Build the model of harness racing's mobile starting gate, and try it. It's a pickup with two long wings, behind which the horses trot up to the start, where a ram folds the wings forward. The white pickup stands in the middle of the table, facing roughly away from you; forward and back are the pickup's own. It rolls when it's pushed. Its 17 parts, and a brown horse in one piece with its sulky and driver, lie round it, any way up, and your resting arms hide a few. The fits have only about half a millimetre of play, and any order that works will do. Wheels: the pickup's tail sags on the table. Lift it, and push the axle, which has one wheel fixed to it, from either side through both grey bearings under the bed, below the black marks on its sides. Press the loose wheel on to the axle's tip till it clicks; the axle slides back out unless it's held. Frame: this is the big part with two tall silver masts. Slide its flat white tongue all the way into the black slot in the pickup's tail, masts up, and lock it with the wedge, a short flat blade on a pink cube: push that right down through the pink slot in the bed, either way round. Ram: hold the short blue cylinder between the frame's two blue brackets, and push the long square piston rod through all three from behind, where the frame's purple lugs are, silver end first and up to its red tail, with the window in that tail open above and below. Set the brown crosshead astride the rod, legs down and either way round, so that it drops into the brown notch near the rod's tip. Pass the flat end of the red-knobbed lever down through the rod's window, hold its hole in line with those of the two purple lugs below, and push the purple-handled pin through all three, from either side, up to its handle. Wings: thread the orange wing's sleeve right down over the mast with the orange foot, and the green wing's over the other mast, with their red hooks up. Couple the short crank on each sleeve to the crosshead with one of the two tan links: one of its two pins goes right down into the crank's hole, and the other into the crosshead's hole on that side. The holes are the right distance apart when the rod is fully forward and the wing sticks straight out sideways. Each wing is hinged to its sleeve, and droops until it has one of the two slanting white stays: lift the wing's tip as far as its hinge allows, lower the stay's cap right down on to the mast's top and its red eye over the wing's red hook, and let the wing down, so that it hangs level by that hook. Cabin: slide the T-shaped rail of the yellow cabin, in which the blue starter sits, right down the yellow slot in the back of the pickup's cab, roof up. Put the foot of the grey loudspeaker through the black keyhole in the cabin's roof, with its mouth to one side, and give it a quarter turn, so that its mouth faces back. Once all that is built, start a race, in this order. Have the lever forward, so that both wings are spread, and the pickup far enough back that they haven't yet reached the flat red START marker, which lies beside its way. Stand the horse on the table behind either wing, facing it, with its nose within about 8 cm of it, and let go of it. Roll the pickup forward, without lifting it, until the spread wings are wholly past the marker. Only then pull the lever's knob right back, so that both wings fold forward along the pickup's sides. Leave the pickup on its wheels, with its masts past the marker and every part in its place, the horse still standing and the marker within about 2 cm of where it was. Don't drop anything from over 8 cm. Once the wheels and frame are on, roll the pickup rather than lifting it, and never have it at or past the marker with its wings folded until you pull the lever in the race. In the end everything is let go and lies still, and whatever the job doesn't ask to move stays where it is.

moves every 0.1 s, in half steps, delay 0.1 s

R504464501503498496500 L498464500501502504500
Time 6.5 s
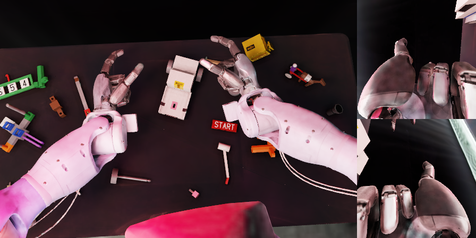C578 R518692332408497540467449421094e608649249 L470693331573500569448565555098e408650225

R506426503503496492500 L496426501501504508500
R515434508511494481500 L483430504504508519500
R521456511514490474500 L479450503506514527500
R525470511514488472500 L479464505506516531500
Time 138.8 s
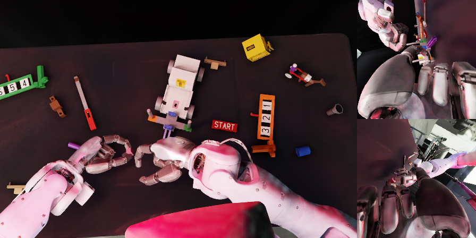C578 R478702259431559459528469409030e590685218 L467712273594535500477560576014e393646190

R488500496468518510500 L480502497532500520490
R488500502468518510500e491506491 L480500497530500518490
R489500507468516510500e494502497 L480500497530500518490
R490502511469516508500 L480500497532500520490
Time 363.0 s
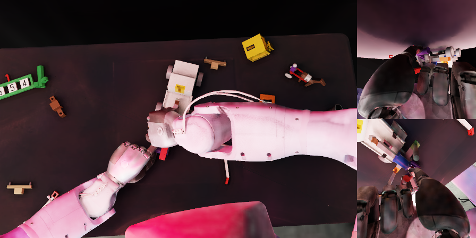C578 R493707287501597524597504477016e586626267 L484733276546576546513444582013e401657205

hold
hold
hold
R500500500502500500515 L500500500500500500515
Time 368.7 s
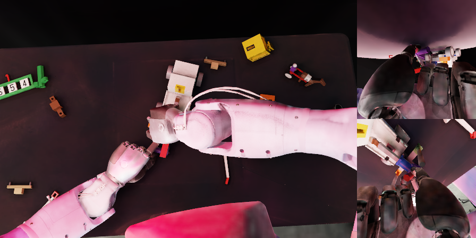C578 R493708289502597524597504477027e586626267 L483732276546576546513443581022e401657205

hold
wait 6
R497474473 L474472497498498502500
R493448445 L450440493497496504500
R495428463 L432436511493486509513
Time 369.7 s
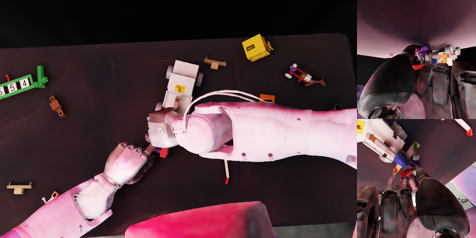C578 R493704285501597524597504477027e587625266 L481728275545577545513444582023e399653203

R498416486 L428442525486478514513
R501450496 L448460523488482511518
R502490500 L470476516493488507513
L476482513495490505507
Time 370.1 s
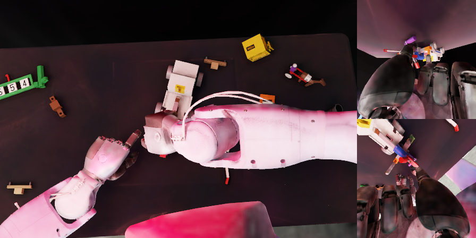C578 R492692281501597524597505477027e589619266 L469718278534584543507452587043e392643198

L474482515495490505500
L476484513493492505500
L476484513495492505500
L480486511497492504500
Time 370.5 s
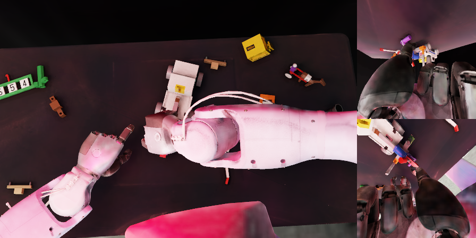C578 R492692281501597524597505477027e589619266 L465715280528587541504456590046e391639197

L480486511496492503512
L478484513493490505512
L476482513495490505507
L476482513495490505500
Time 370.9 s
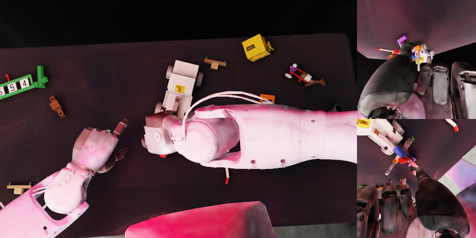C578 R492692281501597524597504477028e589619266 L461712282523589539500460592056e390637196

L476482513495490505500
L480484511495492505500
L478486511495492505513
L476486513495492505513
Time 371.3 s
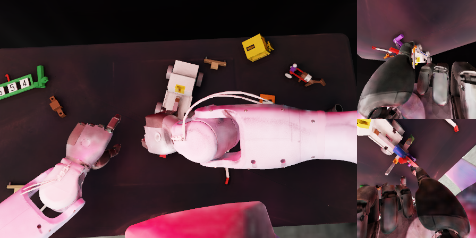C578 R492692281501597524597504477028e589619266 L457709284518591536496464593060e390635195

L476488515495492505518
L476488515495490505513
L474492515493488505507
L474494515493490505500
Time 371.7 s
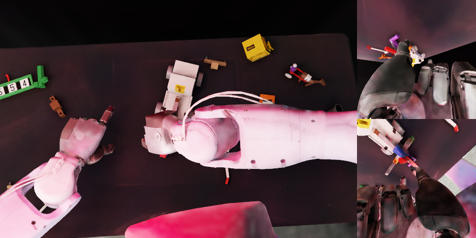C578 R492692281501597524597504477028e589619266 L452707287512594533492468594080e389633195

L474498515495490507500
L474500515495490507500
L474502515493490505500
L474504515493490505500
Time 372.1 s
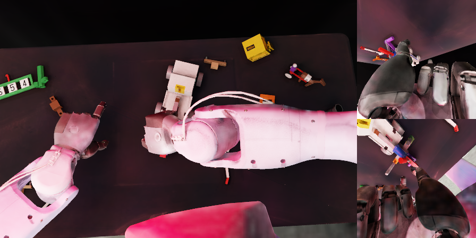C578 R492692281501597524597504477028e589619266 L447707289505596529487472595080e389633196

L474504515493490505500
L476504515493490505500
L476504515495490507500
L476504513495490507500
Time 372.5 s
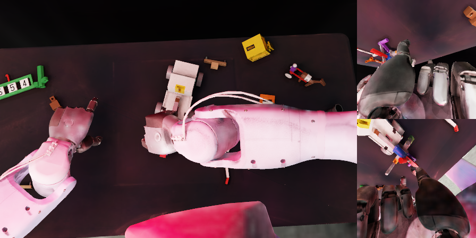C578 R492692281501597524597504477028e589619266 L442709292500597524482476595080e390634198

L476504513493490505500
L474504515493490505500
L474504515495490505500
L476504513495490505500
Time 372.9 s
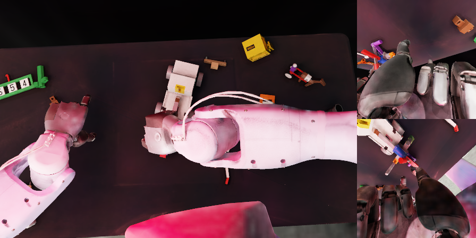C578 R492692281501597524597504477028e589619266 L437710294494598519476480595080e391635200

L476506513493490507500
L476506515493490507500e507518509
L476504515495490505500e507518507
L476508511493490505500
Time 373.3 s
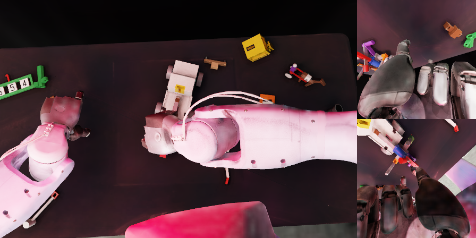C578 R492692281501597524597504477028e589619266 L432711297488598514471483594080e392637203

L476506513493490505500
L476504513495490505500
L476504513495490507500
L476504515493490507500
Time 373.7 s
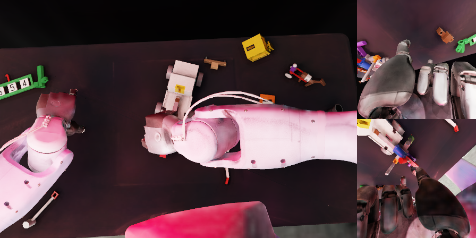C578 R492692281501597524597504477028e589619266 L427713299483598508465487593080e393639205

L476504515493490505500
L476504513495490505500
L476504513495490505500
L476504513493490507500
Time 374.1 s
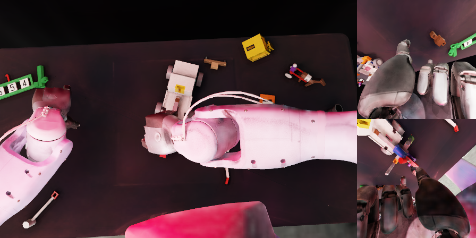C578 R492692281501597524597504477028e589619266 L421715302479598502459490591080e394640208

L476504513493490507500
L478504513495490505500e511520512
L487502508497494504500e508520503
L487504504496494503500
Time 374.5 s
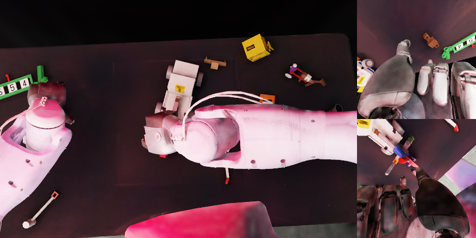C578 R492692281501597524597504477028e589619266 L417716304475597496454492588080e396643211

L483504510496494503500
L485502510497494504500
L487502508497494504500
L485504506497494504500
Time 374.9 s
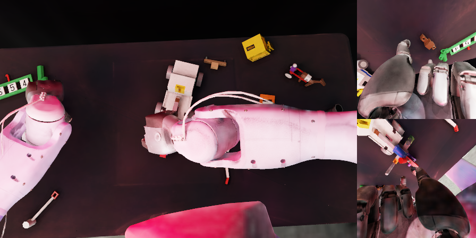C578 R492692281501597524597504477028e589619266 L414717306473596492451493587080e398644213

L487504506497496504500
L489502507497496504500e510516503
L491502505498496502500e510518501
L492508501498496500500
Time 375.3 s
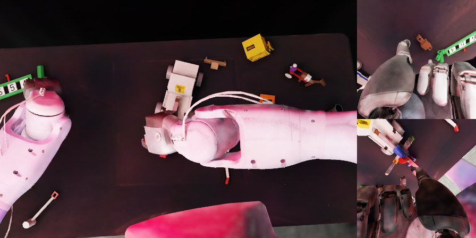C578 R492692281501597524597504477028e589619266 L412718307471595489448494585080e399646215

L491504505498496502500
L493502505
L493502505
L494502503500498502500
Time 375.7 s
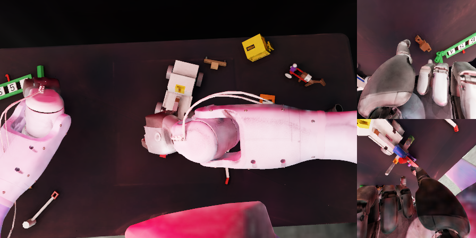C578 R492692281501597524597504477028e589619266 L410719307471595487447495584080e400648215

L496500503e508518499
L494502501500498502500e508520497
L496508499
L496504503498498502500
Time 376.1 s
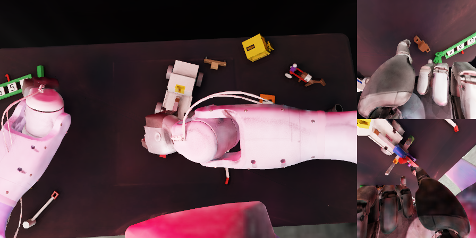C578 R492692281501597524597504477028e589619266 L409720308470594486446495584080e402650215

L496504503
L494502503
L494502501500496502500e508516497
L496504503e510520497
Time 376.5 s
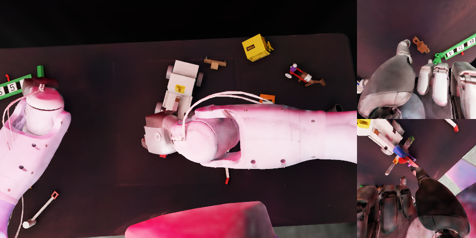C578 R492692281501597524597504477028e589619266 L408721308469594485445495584080e402651216

L496508501
L496502501
hold
hold
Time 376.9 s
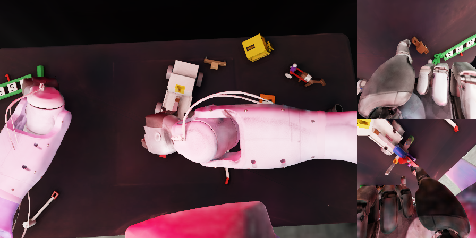C578 R492692281501597524597504477028e589619266 L408722308469594484444495583080e404653216

hold
L498506500
L498512500
L498516498
L498514498
L498514498
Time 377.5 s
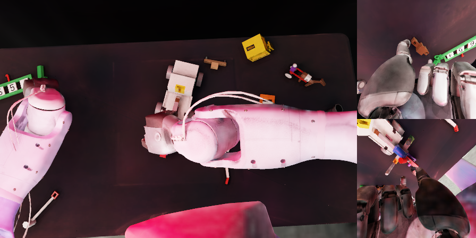C578 R492692281501597524597504477028e589619266 L407724308469594485444495583080e404654216

L498512498e509518495
L498510498e511522493
L500510498
L498508500
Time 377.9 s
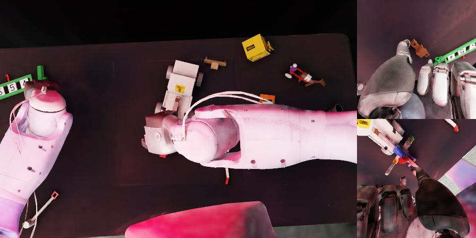C578 R492692281501597524597504477028e589619266 L407727308469594485444495583080e405656215

L498508500
L500508498
L500508498
L498506500e509516495
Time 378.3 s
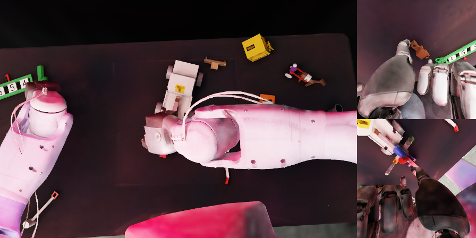C578 R492692281501597524597504477028e589619266 L407728308469594485444495583080e406657215

L498506500e511518493
L501510496
L500508498
L500506500
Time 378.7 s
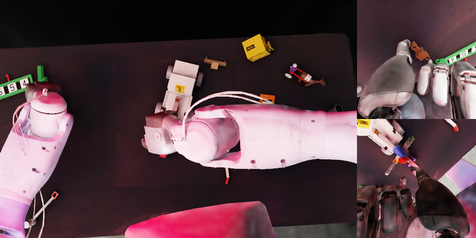C578 R492692281501597524597504477028e589619266 L406730308469594485444495583080e407659214

L500506500500500500490
L498506500500500500490
L498508500
L500506500
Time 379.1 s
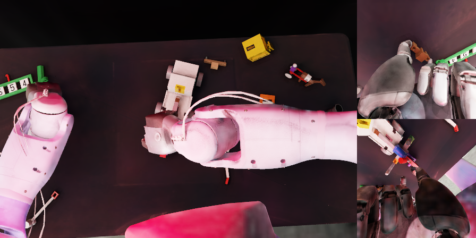C578 R492692281501597524597504477028e589619266 L406731308469594485444495583072e408660214

L500502498500500500460
L500500498500500500460
L498500500500500500460
L498500500500500500460
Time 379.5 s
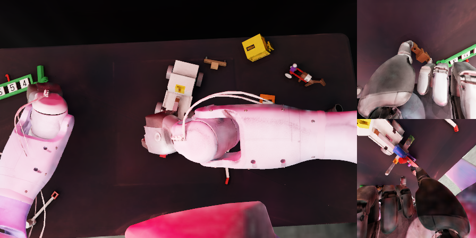C578 R492692281501597524597504477028e589619266 L406731308469594485444495583066e408660214

L500500500500500500460
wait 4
R504496497 L504488501
R511490493 L508476501500504500490
R513488492 L506472501
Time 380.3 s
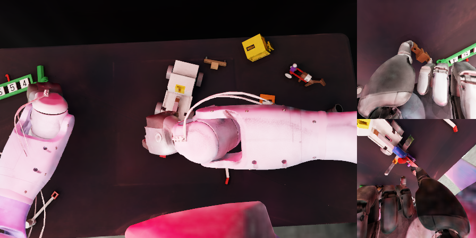C578 R493692281501597524597504477028e590619265 L407730308469594485445495583066e407660214

R513490492 L506474499500504500490
R513490494 L508474501
R513488494 L508472501500504502490
R509492495 L504480501
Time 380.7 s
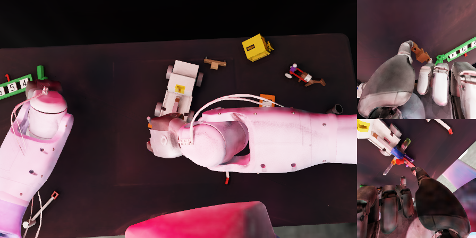C578 R496690279501597524597504477028e593618264 L409724308468594486447495585066e406658213

R506496497 L510486501500506500490
R504496497 L518484500500508500490
R504496497 L520482501500510500490
R507496495 L520482503498510502490
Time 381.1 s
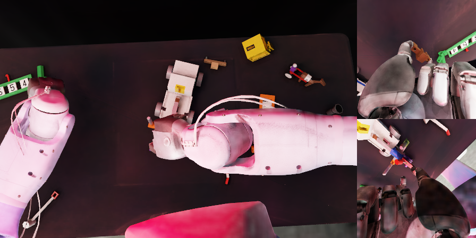C578 R497689278501597524597504477028e595617263 L412721308467594488452495588066e405657213

R507496495 L520482503498510502490
R506496497 L522482503500510500490
R504496499 L516486500500508500490
R504498497 L516488500500508500490
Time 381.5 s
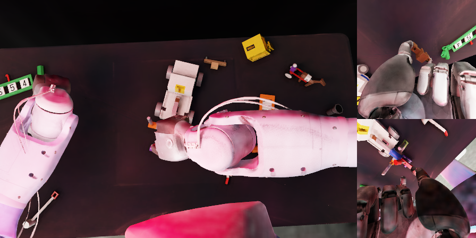C578 R499688277501597524597504477028e596617263 L416717308466593489458495591066e404655214

R506498497 L520486501500510502490
R506498497 L522484503500510502490
R506498497 L522482503500510500490
R506498497 L522482501500512500490
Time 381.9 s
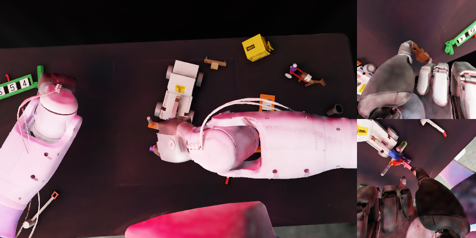C578 R500688277501597524597504477028e597617262 L421714308465593492465495594065e403654214

R506498497 L522484501500512502490
R504500497 L516488502500508502490e493482509
R504500497 L516488502498508500490e493478509
R506500497 L518482502500510500490
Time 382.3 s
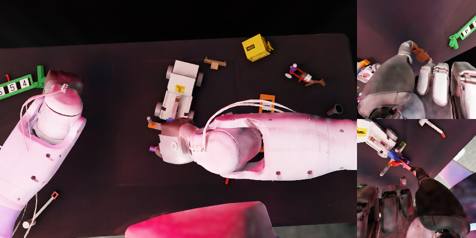C578 R501687276501597524597504477028e599616261 L425711308464593494472496596065e403652215

R506500497 L522484501500510500490
R506500497 L522484503500510502490
R506500497 L522484503500512500490
R506500497 L524484501500512500490e495478509
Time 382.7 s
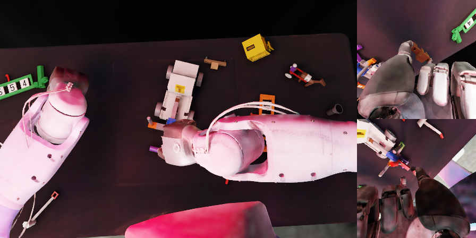C578 R502688275501597524597504477028e600616261 L430708309463593497480496598065e402650216

R504500499 L516486502500508502490e494478511
R504502499 L516484504500508502490
R506502497 L520484501500510500490
R506502497 L522484501500510500490
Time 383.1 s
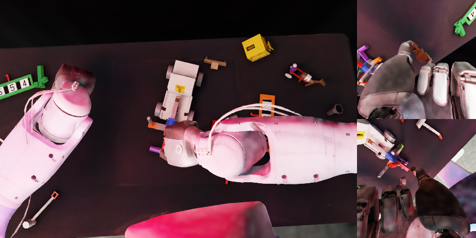C578 R504688274502597524597504477028e601616260 L434705309462593499487496599065e401646218

R506500497 L522484503500510500490
R504500497 L524484503500512500490e496474514
R504502497 L522484501498512502490e496470514
R504502499 L514484504500508502490
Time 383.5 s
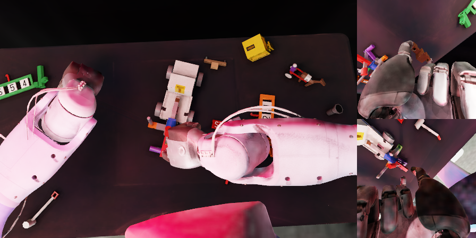C578 R505688273502597524597504477028e602617259 L439702309462593502496497600065e401643220

R504502499 L518486502500510500490
R506502497 L522486501500512500490
R507502495 L524484501500512500490
R505502495 L524484501500512500490e500476512
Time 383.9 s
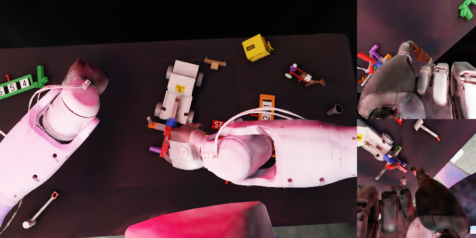C578 R506689273502597524597504477028e603617259 L443699309462593504504497600065e401641222

R504502497 L522482503500512502490e500472514
R506504497 L520480505500512502490
R504502499 L516490502500508500490
R504502497 L516490502500508500490
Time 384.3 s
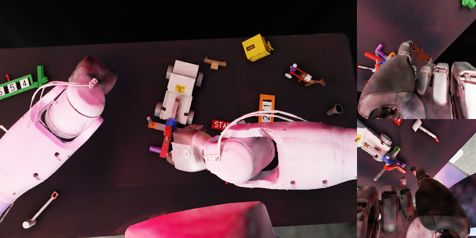C578 R507689272502597524597504477028e605617258 L447695310462592507512497599065e401637224

R507502495 L520486501500512500490
R509504495 L524484501500512500490
R509504495 L524486503500512500490e502474514
R504502497 L518490502500510502490e502472512
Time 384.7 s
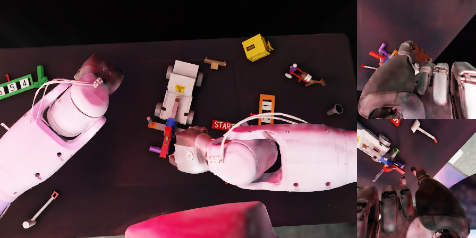C578 R509690271502597524597504477028e606617257 L451693310463592510520498598065e401635225

R509504493 L516488502500510502490
R517508490 L524490501500512500490
R520510489 L526494503500514500490
R518510488 L526498501498516500490
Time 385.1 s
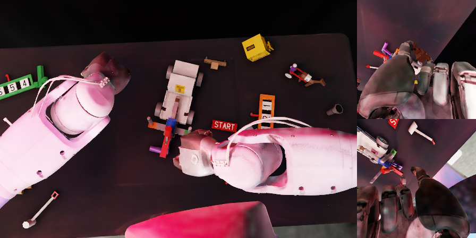C578 R512691269502597524597504477028e608618255 L456691310463592513528498596065e402631228

R511504493 L526500501500516500490
L526504503500516502490e508478515
L526506503500516502490e510476517
L526506503500516500490
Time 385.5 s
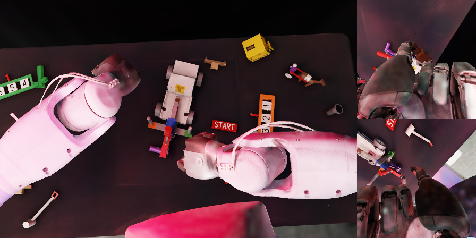C578 R514692268502597524597504477028e610618254 L461692310464592516539499592065e404629230

L526510501500518500490
L526510501500518500490
L524508501498516502490
L524510501498516502490e514480518
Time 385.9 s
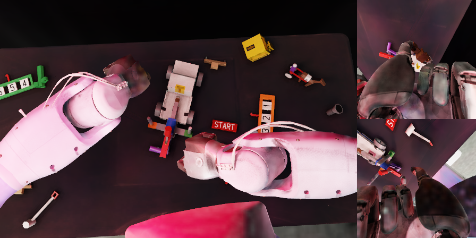C578 R514692268501597524597504477028e610618254 L466694310466592520551500586065e406627233

L526510503500518500490e514476518
L526508503500518500490
L524510501500518502490
L524510501500518502490
